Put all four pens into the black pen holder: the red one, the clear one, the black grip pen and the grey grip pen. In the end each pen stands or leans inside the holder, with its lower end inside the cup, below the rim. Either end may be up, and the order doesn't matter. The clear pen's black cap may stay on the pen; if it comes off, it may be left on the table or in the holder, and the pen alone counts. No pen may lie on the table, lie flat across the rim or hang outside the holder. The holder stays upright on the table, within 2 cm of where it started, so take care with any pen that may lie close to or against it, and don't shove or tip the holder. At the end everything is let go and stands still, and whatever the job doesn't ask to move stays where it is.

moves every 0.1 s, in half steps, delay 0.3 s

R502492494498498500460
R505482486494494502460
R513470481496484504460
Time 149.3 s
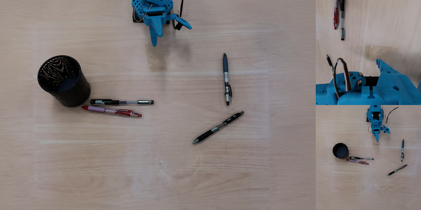C569 R501625332503585448486552584114

R521460475498476506460
R539462472502460510460
R551468470505448514473
R567476475509438516489
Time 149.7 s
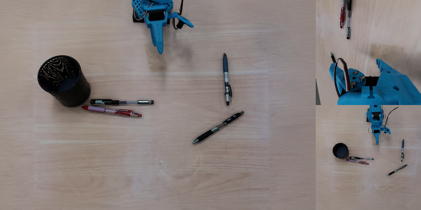C569 R503621329505585447482553583064

R581482480511430519500
R591496490513424523500
R594506500515422525500
R602522509513420523500
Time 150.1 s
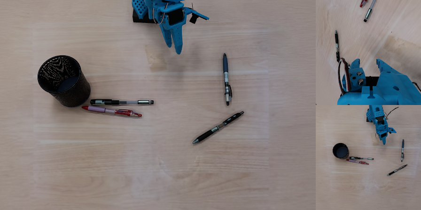C569 R514615324514589456447545572031

R606534511509422520500
R586550512505438516500
R568562511504454510500
R536552508502474506500
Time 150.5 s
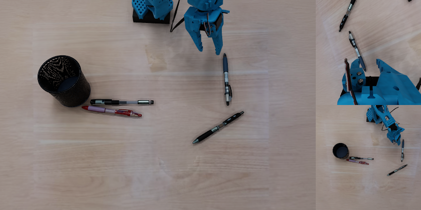C569 R534617324519595475410527535031

R512540505502490504500
R504518500
R504506502
R504500500
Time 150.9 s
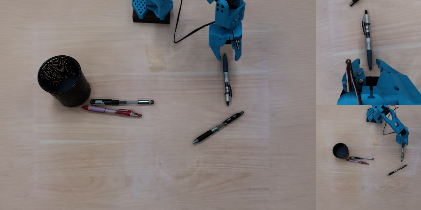C569 R544628325517597483403519512031

R504500500
R504500500
R504500500
hold
hold
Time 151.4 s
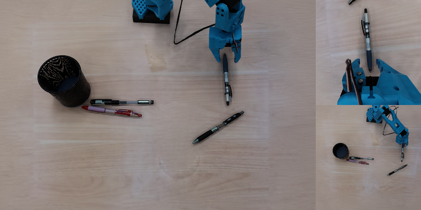C569 R544629325517597483402519512031

hold
hold
R502512500
R502524498
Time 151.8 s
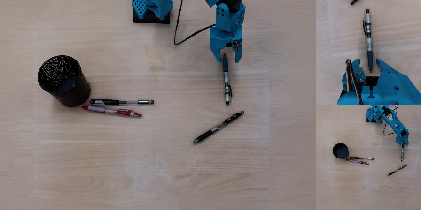C569 R545629325517597483402519511031

R502532498
R502532498
R502522496500502500500
R502510496
R502504498
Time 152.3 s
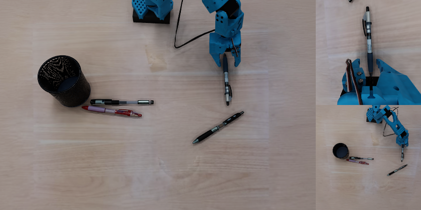C569 R546633324518597482402520510031

R500506500
R500506500
R500504500
R498504500
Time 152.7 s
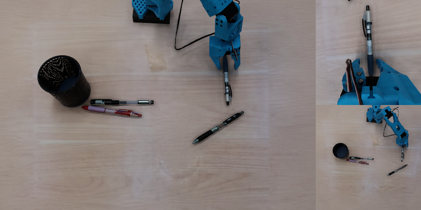C569 R546635324518597482403520510031

R498504500
hold
hold
hold
hold
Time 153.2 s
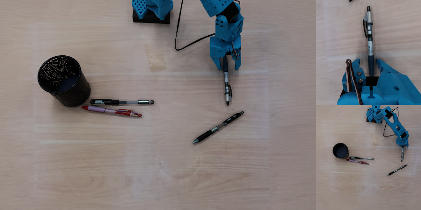C569 R546635324519596481403521510031

R500502502500500500469
R500502502500500500469
R500502500500500500482
R498502502500500500489
R498502502500500500489
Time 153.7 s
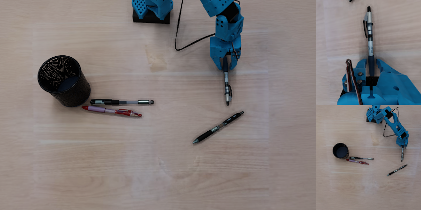C569 R547635324519596481403521510015

R498502502500500500489
R496478492498508498490
R495456482498516494490
R492422448491542480490
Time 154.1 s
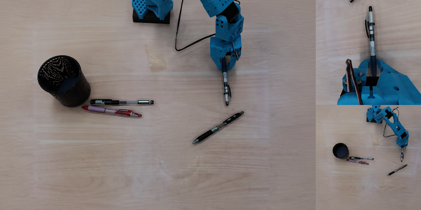C569 R547635323519596481403521510011

R490398415481564467490
R476392401476572461490
R463398400478576459490
R448400406476576457490
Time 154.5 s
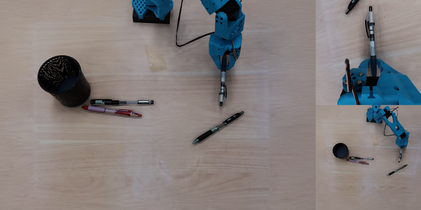C569 R545628319520595478407526528011

R438402411476574457490
R426404419474574455490
R415406424474572455490
R403406436472572455490
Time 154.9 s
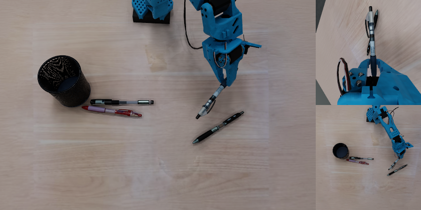C569 R537610299526584452445554564011

R396402443466570452490
R388406463468570453490
R379408478468570451490
R372422494468570451490
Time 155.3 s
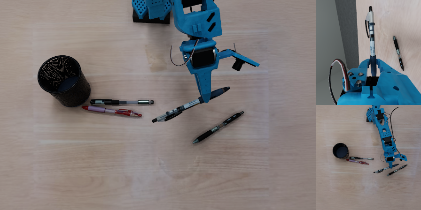C569 R518591283517564425511575566011

R370434506470568453490
R369454522474568453490
R368460534472568453490
R370474548474568451490
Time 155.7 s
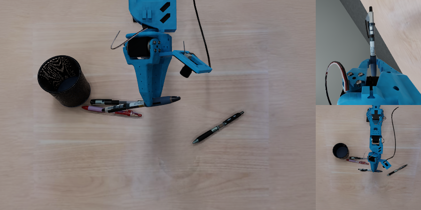C569 R496581279498550414559570540011

R375484558474568451490
R385496571474568453490
R390508579474568455490
R410516580478560461490
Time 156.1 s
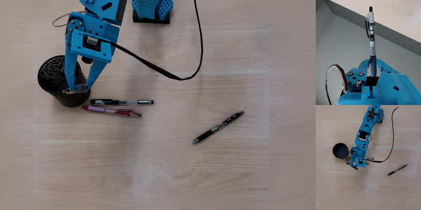C569 R470578285471543414590543492011

R430518577480554465490
R457508556485538477490
R474498539488522489490
R489488522490512498490
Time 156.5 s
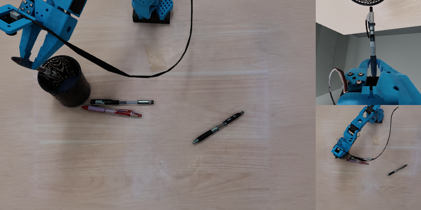C569 R449584299449547428584508446011

R495484512494506502490
R500480506494502504490
R500482506494502504490
R498482508494502504490
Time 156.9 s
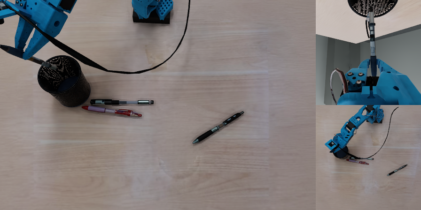C569 R445587305445550433576498435011

R498482508494502504490
R498488504
R500492502
R500496502
hold
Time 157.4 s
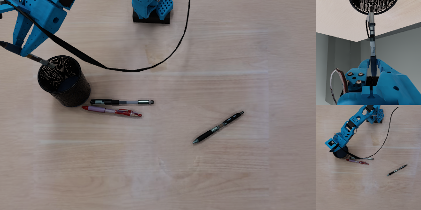C569 R444586306443548433576498435011

hold
hold
R502514500
R502530500
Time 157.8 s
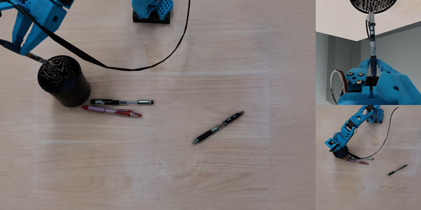C569 R444585306443548433576498434011

R504556502
R506572504
R510578508
R512576511504500496490
R512562511
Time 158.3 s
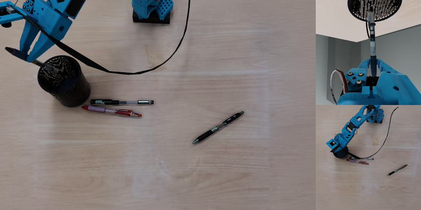C569 R445593306443546432575498434011

R510550510
R508532506
R506522504
R502512502
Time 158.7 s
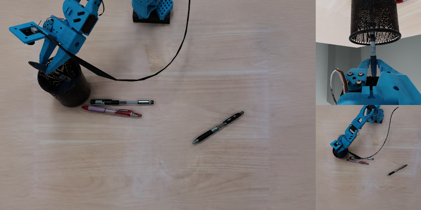C569 R446605308442546432575498434011

R502508502
R502506500
R502506500
R500506502
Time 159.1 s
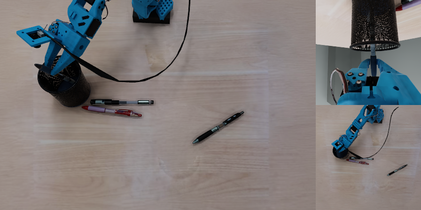C569 R447607309443546432575498434011

R500506500
R500504500
hold
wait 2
R502492502502498502525
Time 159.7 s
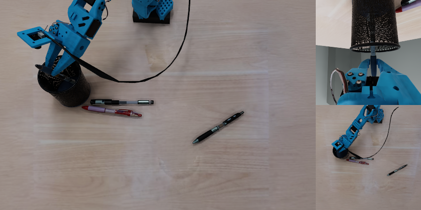C569 R447608309443547433575498434011

R504482502502498502525
R512474503504494502519
R520468505508490504500
R536470506522478509500
R546476508534468512500
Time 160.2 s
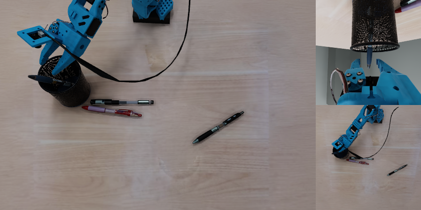C569 R448607310444549433575498434034

R556488499541454518500
R560502493547442522500
R562516491551436522500
R559524489549432522500
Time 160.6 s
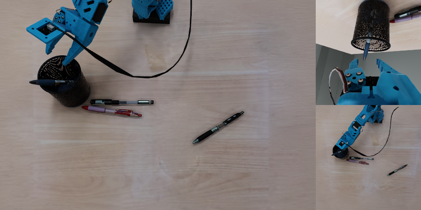C569 R454604312451560436585514448034

R556524491545430522500
R556522493543430520500
R556522493543428518500
R554520492541426518500
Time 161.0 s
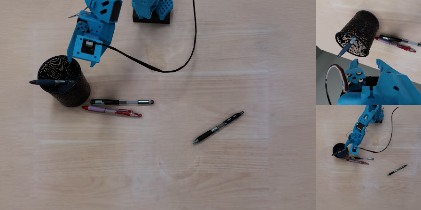C569 R466608311468575442592540501034

R552520490537424518500
R552522490537422516500
R551524486537422514500
R549526480534420512500
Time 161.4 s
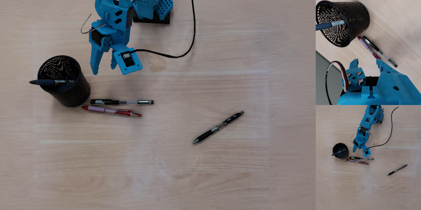C569 R477613310484588456569542558034

R539546478526434509500
R531562475520448505500
R521554487514470503500
R510540496506490500500
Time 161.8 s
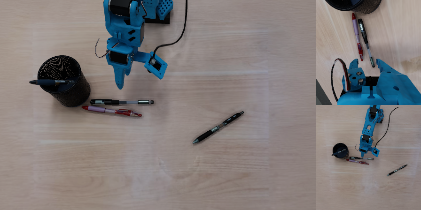C569 R486619307494596474522527594034

R506520500
R506508502
R506502500
R506502500
